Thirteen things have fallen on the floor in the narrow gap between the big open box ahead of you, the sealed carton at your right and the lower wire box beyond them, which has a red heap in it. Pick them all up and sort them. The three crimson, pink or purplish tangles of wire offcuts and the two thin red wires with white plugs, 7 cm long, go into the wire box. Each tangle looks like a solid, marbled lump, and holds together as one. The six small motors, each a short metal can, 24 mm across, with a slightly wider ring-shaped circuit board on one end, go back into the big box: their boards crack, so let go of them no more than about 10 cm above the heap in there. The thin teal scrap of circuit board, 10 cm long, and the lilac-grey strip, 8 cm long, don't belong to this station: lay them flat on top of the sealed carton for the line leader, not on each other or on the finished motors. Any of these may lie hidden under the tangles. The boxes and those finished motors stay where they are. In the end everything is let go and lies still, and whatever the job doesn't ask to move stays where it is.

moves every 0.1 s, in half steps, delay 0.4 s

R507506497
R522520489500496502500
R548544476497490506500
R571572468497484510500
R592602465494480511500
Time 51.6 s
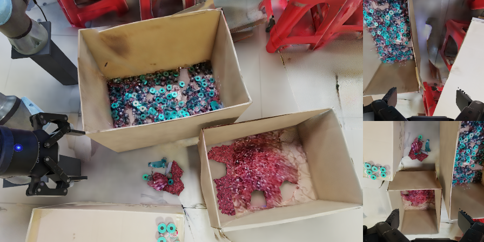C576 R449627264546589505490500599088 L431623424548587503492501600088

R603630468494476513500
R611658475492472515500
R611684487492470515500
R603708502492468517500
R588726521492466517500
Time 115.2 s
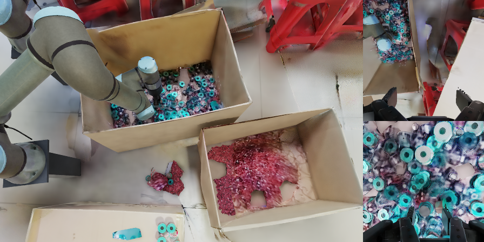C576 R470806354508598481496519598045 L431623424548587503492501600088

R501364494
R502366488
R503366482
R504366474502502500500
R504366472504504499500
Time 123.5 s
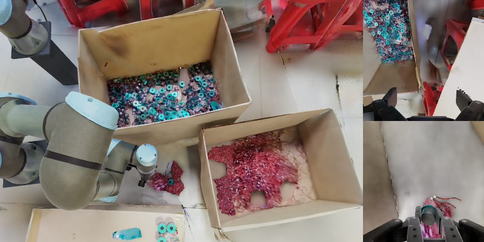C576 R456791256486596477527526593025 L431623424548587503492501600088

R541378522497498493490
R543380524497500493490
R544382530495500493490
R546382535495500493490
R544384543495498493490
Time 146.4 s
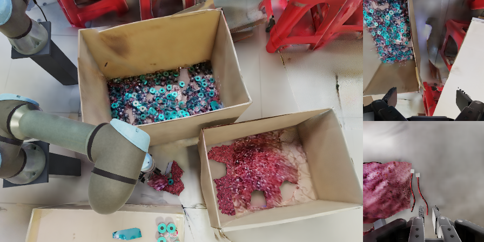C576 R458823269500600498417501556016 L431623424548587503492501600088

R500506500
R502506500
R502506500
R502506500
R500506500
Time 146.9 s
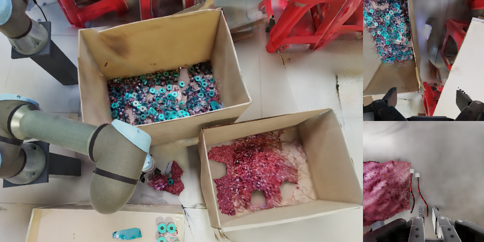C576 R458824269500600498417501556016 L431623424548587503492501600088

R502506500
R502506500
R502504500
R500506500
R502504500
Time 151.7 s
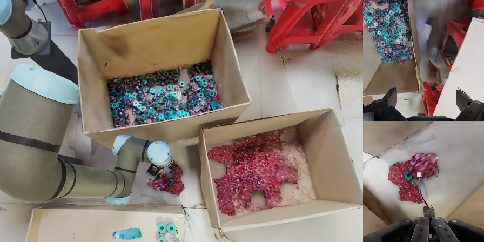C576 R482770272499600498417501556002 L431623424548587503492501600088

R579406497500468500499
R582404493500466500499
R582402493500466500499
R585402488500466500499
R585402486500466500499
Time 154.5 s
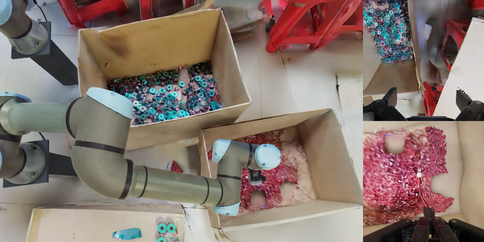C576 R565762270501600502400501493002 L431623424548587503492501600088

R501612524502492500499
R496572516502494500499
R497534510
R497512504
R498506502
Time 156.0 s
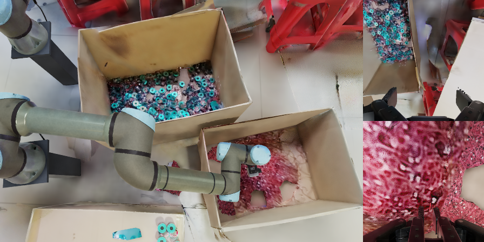C576 R574806279500600506402502481021 L431623424548587503492501600088

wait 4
R500478500
R500456498
R497418495500496500500
R493394491500492500500
R484378484500482498540
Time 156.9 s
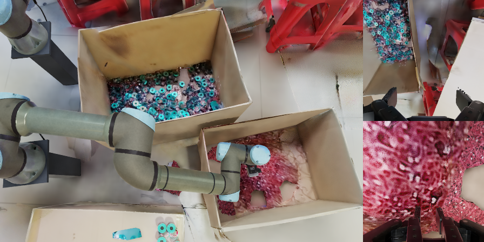C576 R573805279500600506402502481026 L431623424548587503492501600088

R481380479500476498540
R471392474500472498540
R468398471500472498540
R456410470500472498534
R452414469500472498520
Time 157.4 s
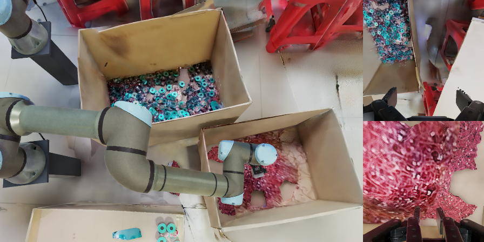C576 R572785277500600506403502474034 L431623424548587503492501600088

R444422470498472498507
R442424470498470498500
R437430471494470497500
R437434471490472497500
R433438474486472496500
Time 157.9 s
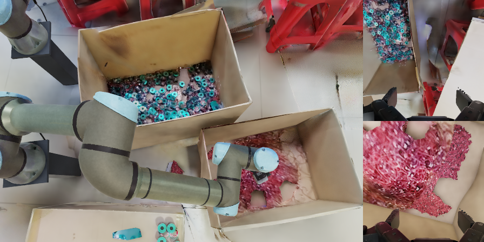C576 R563763271500600506412503453088 L431623424548587503492501600088

R431438474484472496500
R427438475484470498500
R425438475482470497500
R420438477480470499500
R417436476480472499500
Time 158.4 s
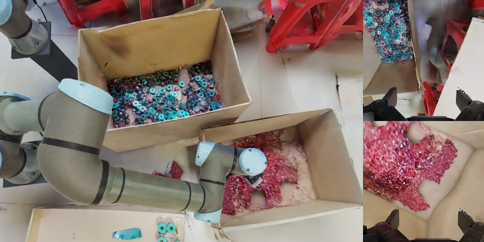C576 R548747265502600500425501434088 L431623424548587503492501600088

R412436479480472499500
R410434481480472499500
R404432480480472501500
R402430482482472501500
R435456489488482500500
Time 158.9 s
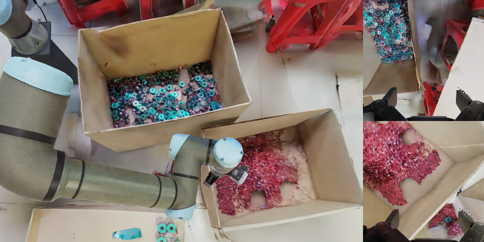C576 R530733259505599486442492419088 L431623424548587503492501600088

R473482494496494499500
hold
hold
hold
hold
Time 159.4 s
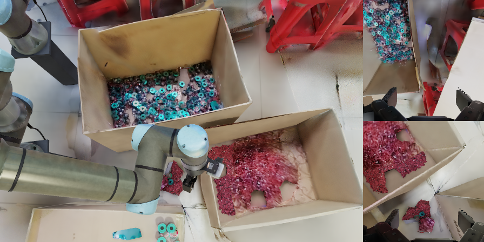C576 R512719255508596475458480411088 L431623424548587503492501600088

R500514500
R501542496
R497586492498500502500
R490632488
R478666487
R462690486500498502500
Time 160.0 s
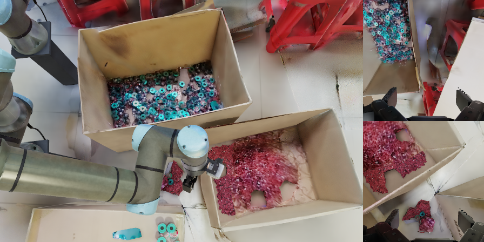C576 R512721255508597475457481412088 L431623424548587503492501600088

R443704490
R424708493499498504500
R405702499
R391690503
R380670507498498502500
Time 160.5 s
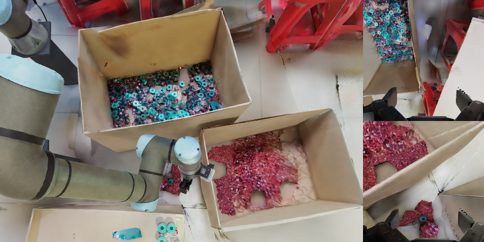C576 R507753253507596474458479412088 L431623424548587503492501600088

R380646509
R385620512497498504500
R399594512
R420566511
R449538505
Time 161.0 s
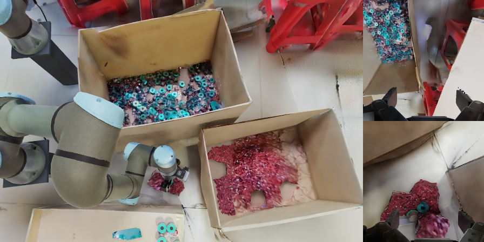C576 R485796253506596473459478411088 L431623424548587503492501600088

R477516503
R494504501
hold
hold
hold
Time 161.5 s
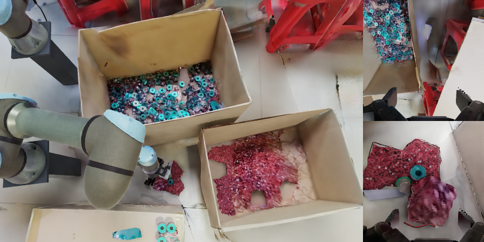C576 R467813255505596473460477411088 L431623424548587503492501600088

R499510496
R499522490
R503530482
R502524486
R502524488
R501524492
R503526490
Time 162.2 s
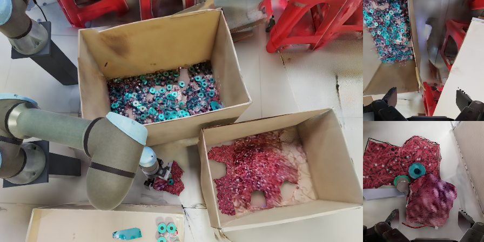C576 R466816254505596473460477411088 L431623424548587503492501600088

R503524492
R503516494
R501514496
R501514496
R501516496
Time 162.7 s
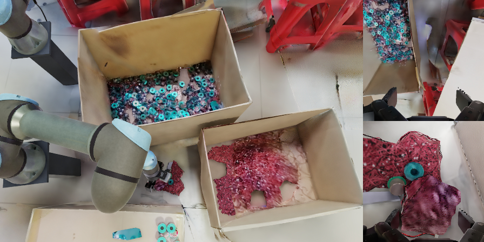C576 R467821251505596473460477411088 L431623424548587503492501600088

R503512496
R503508496
R500506498500500500467
R500502498500500500467
R500500500500500500468
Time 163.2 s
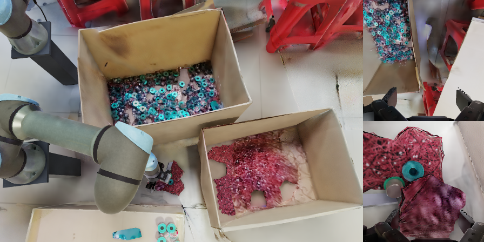C576 R467825251505596473460477411088 L431623424548587503492501600088

R500498500500500500480
R500498500500500500482
R500498500500500500482
R500498500500500500482
hold
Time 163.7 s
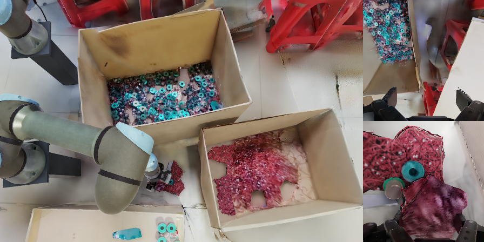C576 R467825250505596473460477411074 L431623424548587503492501600088

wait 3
R500488500
R500476500
R500466500
R500466500
R500478500
R500490500
hold
hold
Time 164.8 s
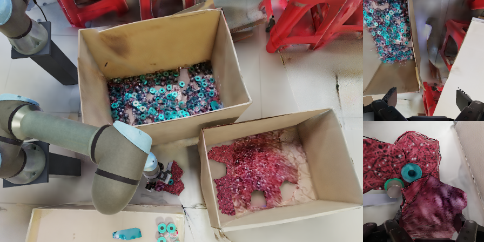C576 R467821250505596473460477411073 L431623424548587503492501600088

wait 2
R502476500
R504450501
R512412504
R518396505
R529382508
R533384507
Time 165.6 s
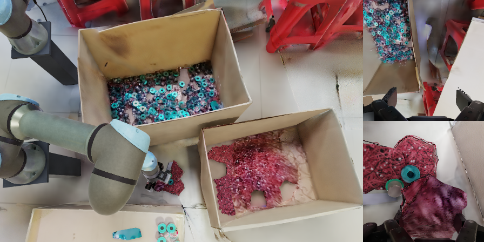C576 R467817250505596473460477411073 L431623424548587503492501600088

R543386508
R546388504
R550394503
R552396501
R557400498
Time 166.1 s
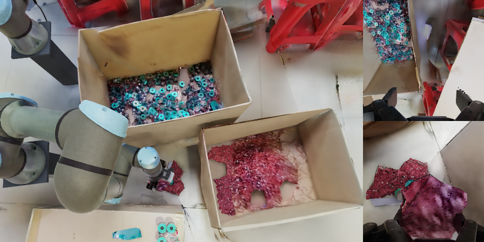C576 R473793252505596473460477411073 L431623424548587503492501600088

R559402496
R562404491
R564404489
R569404484
R570404480
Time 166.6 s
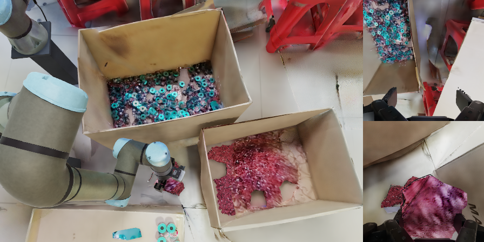C576 R484769252505596473460477411073 L431623424548587503492501600088

R573406472
R575406466500502500490
R579410459500506500490
R577410456500508500490
R576414448500510500490
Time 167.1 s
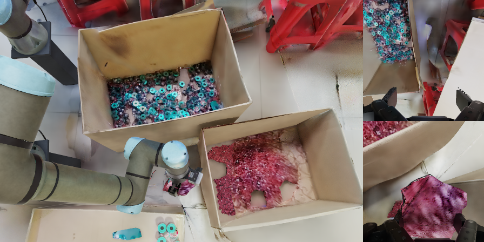C576 R499748248505596473460477411073 L431623424548587503492501600088

R577416444500510500490
R575424438502510500490
R571434437502508500490
R544462460
R519486482
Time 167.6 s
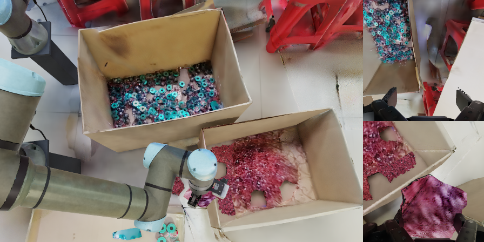C576 R516727239504596473456477413073 L431623424548587503492501600088

R498506500
R498504500
hold
hold
hold
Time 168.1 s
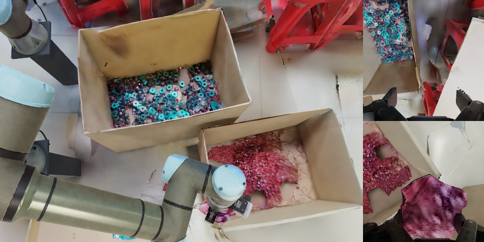C576 R527716230503596473452478415073 L431623424548587503492501600088

hold
R506504501
R524516501502502500490
R550532503504502501490
R574552508508504501490
R591572513510504501490
R602592519512506500490
R608610523512506502490
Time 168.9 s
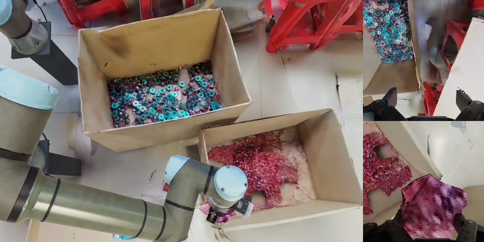C576 R530719229502596474451478415073 L431623424548587503492501600088

R607628529514508502490
R602640535514508502490
R593652541516508502490
R578658547516508504490
R563660551514510504490
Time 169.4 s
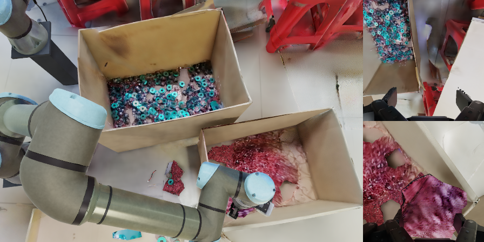C576 R551738232501598482448485416073 L431623424548587503492501600088

R545658555514510504490
R528650557514508504490
R516636555512506504490
R505618549510506503490
R498598542508506503490
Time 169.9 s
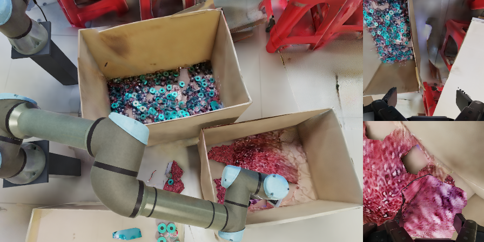C576 R570772242498600493442493418073 L431623424548587503492501600088

R495574534508504503490
R495544523
R498518512
R499504504
hold
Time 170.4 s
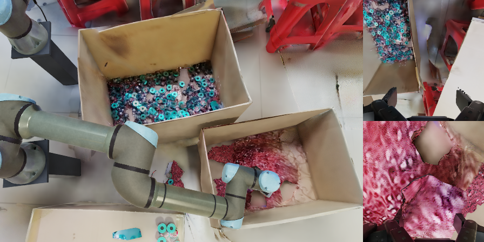C576 R573800252495600502438499421073 L431623424548587503492501600088

hold
hold
hold
R498500502500502500516
R500500502500502500516
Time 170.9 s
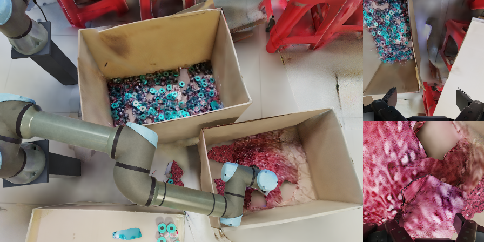C576 R572804254495600503438499421073 L431623424548587503492501600088

R500498502500500500516
R506492501500500500507
R496504501
hold
R498504500
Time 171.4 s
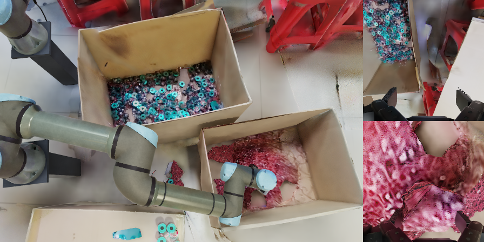C576 R572804254495600503438499422085 L431623424548587503492501600088

R504496499
R502496498
R496504499
R498504500
R504480499
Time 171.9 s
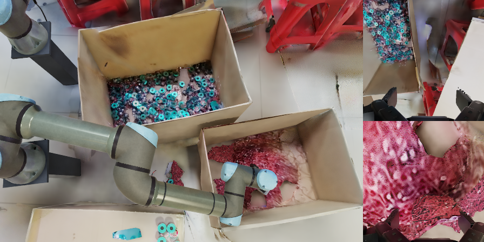C576 R572804255494600503438499422088 L431623424548587503492501600088

R500472500
R496442499
R500416498
R494394499498514500460
R492390499498526500460
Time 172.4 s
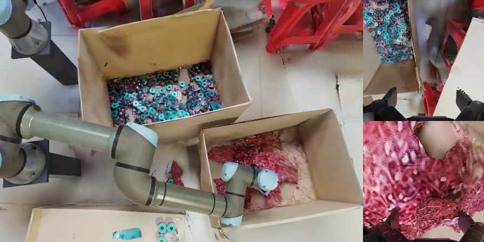C576 R572803255494600503438499422088 L431623424548587503492501600088

R482388497498536500460
R478390497498536500472
R470398496498538502488
R466404495498538502495
R456416494498538502500
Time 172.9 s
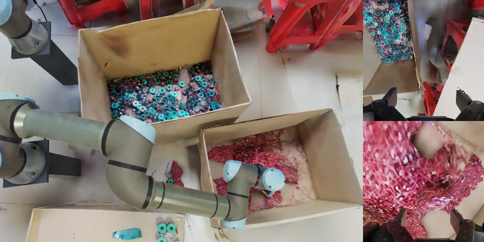C576 R570784255494600503430498429061 L431623424548587503492501600088

R452420493498536500500
R447426492498538500500
R445428492498538500500
R441434492496538499500
R439436491494538499500
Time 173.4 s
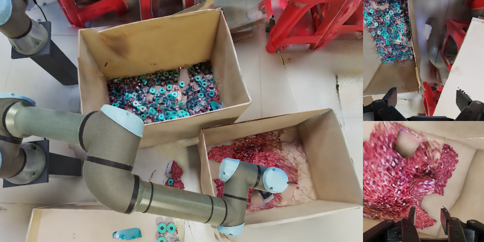C576 R563762254494600503412496452041 L431623424548587503492501600088

R437444489490536499500
R439446489488534496500
R441450490485532494500
R439448491485534492500
R437450491483534490500
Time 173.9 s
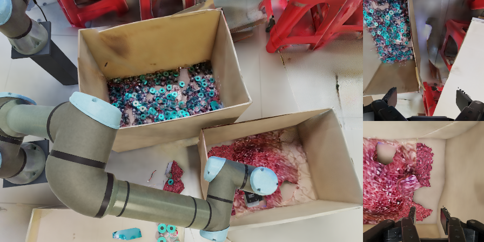C576 R549747253495600502402495480041 L431623424548587503492501600088

R434448493484534488500
R431448490482532487500
R429446490482534487500
R425446489482534485500
R423442489482534483500
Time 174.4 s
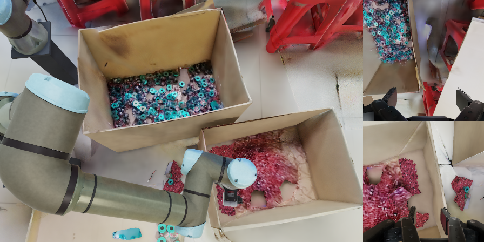C576 R535736250500600491400500507041 L431623424548587503492501600088

R415440488482532483500
R411436487484532484500
R441458492490520488500
R474480496497508495500
hold
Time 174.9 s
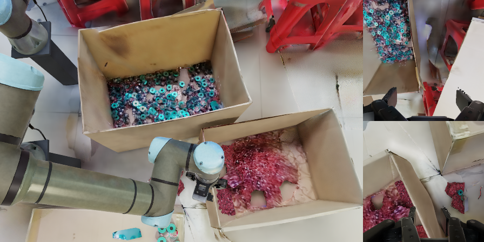C576 R519724248506597477406514532041 L431623424548587503492501600088

hold
hold
hold
R502514500
R506552499
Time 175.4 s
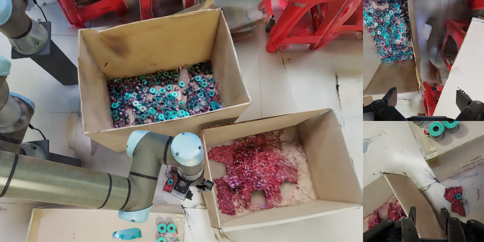C576 R509717246509595470412521542041 L431623424548587503492501600088

R508608499498500502500
R502664502
R489704507496502501500
R472728510496502501500
R451740515
R428738520497502504500
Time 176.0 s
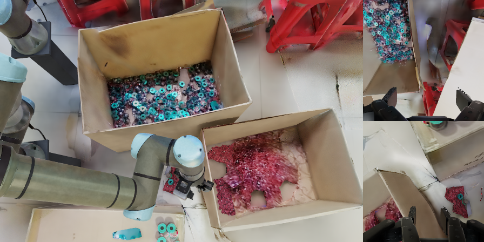C576 R511729246509595470412522542041 L431623424548587503492501600088

R410724524497502504500
R402698524495502503500
R404662523
R419620519
R444574512
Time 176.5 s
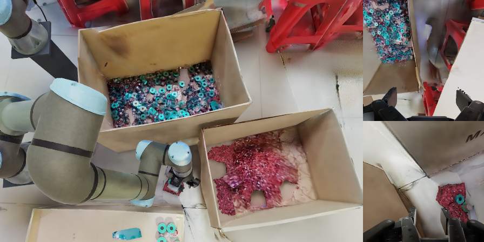C576 R501780249507594467412522542041 L431623424548587503492501600088

R473532506
R492508503
hold
hold
hold
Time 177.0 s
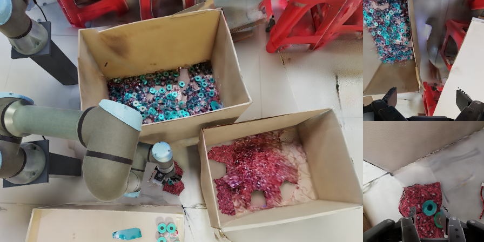C576 R484810253506594466412521542041 L431623424548587503492501600088

R500512498
R503524494
R503524494
R503522490
R501524490
R504532486
R502532488
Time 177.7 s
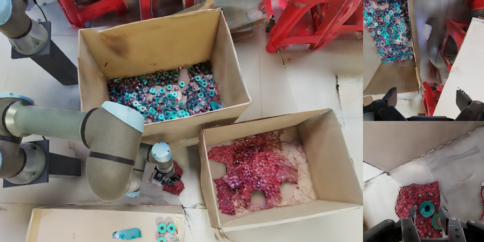C576 R483813252506594466412521542041 L431623424548587503492501600088

R501526490
R501520492
R501512494
R501508496
R500504498498500502460
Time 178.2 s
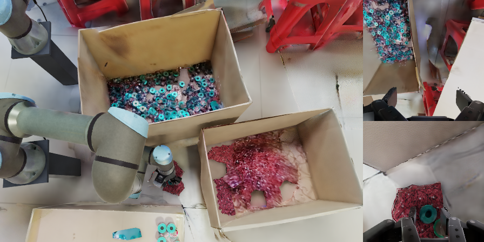C576 R484819250506594465412521542041 L431623424548587503492501600088

R500502498498500502460
R500502500500500502462
R500502500500500500472
R500502500500500500472
R500500498500500500472
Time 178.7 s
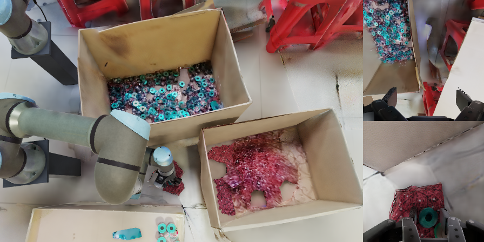C576 R484821249506593465412521542034 L431623424548587503492501600088

hold
hold
hold
hold
R500474500
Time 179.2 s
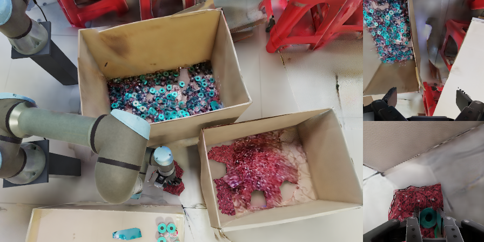C576 R484821249505593465412521542029 L431623424548587503492501600088

R500450500
R502406500
R504384501
R504364501
R502366500
R502368502
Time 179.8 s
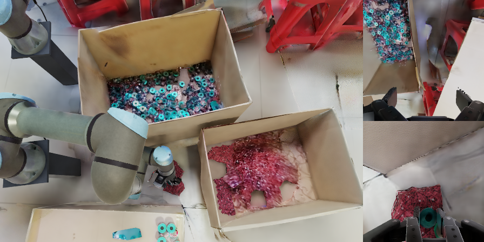C576 R484816249505594465412520542029 L431623424548587503492501600088

R503368505
R503370507
R503368508
R500370512
R500370514
